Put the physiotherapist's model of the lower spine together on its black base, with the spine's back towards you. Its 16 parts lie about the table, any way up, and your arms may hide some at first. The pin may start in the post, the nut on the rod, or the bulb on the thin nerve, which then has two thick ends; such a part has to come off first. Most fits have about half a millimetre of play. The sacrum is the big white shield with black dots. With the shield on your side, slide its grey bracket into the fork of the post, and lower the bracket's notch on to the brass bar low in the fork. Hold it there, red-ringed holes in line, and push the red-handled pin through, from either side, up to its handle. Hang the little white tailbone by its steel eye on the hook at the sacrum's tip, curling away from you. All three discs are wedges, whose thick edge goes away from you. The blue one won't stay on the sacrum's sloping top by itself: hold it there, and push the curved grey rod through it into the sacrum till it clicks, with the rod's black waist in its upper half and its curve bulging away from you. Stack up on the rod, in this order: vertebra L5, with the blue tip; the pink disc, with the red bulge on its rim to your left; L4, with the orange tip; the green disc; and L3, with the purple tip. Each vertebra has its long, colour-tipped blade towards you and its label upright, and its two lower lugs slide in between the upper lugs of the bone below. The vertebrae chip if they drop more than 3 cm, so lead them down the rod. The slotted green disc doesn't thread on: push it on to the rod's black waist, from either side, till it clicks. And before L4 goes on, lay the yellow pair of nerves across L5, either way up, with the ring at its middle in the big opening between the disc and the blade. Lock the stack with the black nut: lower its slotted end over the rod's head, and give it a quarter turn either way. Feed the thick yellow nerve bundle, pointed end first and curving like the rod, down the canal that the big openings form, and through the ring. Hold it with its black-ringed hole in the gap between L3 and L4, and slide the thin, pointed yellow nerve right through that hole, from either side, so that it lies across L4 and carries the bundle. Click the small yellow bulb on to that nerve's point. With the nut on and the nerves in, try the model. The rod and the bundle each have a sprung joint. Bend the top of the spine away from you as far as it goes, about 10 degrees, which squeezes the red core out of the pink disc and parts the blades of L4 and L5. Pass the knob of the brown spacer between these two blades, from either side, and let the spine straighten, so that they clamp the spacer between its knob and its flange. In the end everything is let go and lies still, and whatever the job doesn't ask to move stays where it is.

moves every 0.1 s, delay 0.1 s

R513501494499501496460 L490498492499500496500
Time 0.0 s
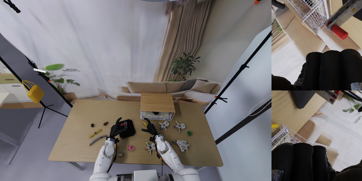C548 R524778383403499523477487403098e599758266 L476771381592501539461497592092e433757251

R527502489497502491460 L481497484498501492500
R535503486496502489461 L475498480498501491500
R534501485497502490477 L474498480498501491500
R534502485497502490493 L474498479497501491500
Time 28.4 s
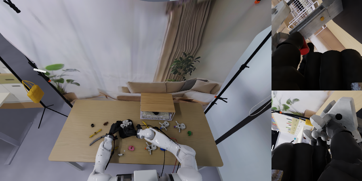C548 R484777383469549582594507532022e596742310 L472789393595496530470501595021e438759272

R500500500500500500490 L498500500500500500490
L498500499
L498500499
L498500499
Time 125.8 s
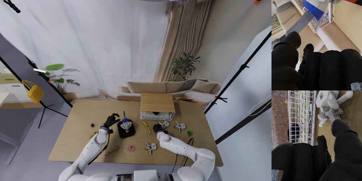C548 R569802393550578538560501420027e621729301 L465760396595498530471514595021e405734275

R514521507
R513520507499500500500
R511517507
R510515506
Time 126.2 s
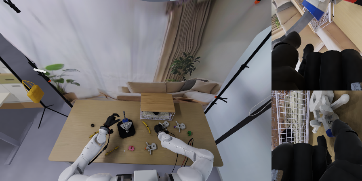C548 R574810396550578538561500420027e619731301 L465760396595498530471514595021e405734275

R505510503500500500490
R500507500500500500490
R497505499500500500489
R497506499499500500493
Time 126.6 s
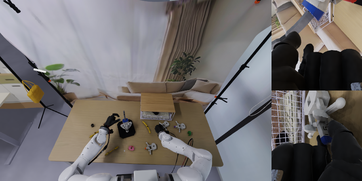C548 R575813396550578538560500420013e618732301 L465760396595498530471514595021e405734275

R499504500499500500489
R500502500500500500492
R500501500500500500494
R500501499500500500494
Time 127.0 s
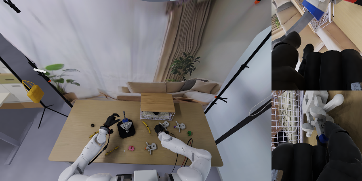C548 R575813397550578538560500420009e617733302 L465760396595498530471514595021e405734275

R500501499499500500494
hold
hold
R500489499
R500478499
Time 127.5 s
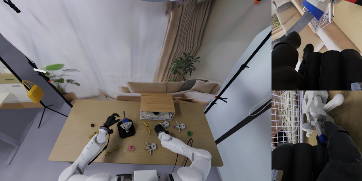C548 R575813396550578537560499420009e618732301 L465760396595498530471514595021e405734275

R500469503
R499468504
R499480503
R500491502
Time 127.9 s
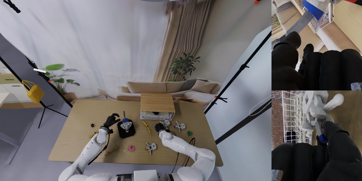C548 R574803396550578537560499420009e622728300 L465760396595498530471514595021e404734275

R501498501
R501498501
R500498501
R500498502
R500498502
R500498501
R500498501
R500498502
R500498502
R500498501
R500498501
R489489500502496500494 L497493499497501496500
R477480498503491499494 L494486499494502492500
R481484499503493500494 L495489499497502495500
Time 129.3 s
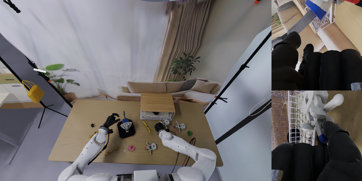C548 R570800395548577541565500424009e622727300 L464757396596493528473520594021e404733275

R481484498502493500494 L495489499497502494500
R477480497503491499494 L493486498494502491500
R470475497504488500494 L491483498494502491500
R480483498502492500494 L495490498496502495500
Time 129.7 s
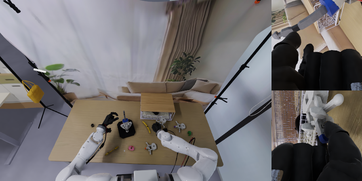C548 R561793394543575550574502433009e624725300 L461751395595484526479528594021e402730274

R482483498502493499494 L495491498496502494500
R476479497503491499494 L494487497494502491500
R470475497503489500494 L492484498493502491500
R481483498502493500494 L495490498496502495500
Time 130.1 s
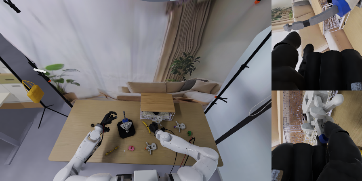C548 R552786392537574557582503443009e624724301 L459746394593475525486537592021e400728273

R481482499503493499494 L494489498496502494500
R476479497503490499494 L493486498494502491500
R470475497503488500494 L491484498494502491500
R481483498503493500494 L495490498496501494500
